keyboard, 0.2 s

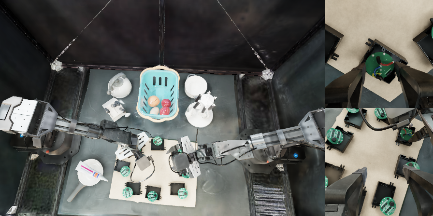R 42 804 72, -70 71 -10, -31 -18 93, 54. L -115 919 132, 5 100 -5, -80 1 -60, 41. Camera 959, 1 94 34, 100 -1 0

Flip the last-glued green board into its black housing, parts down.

L> x11
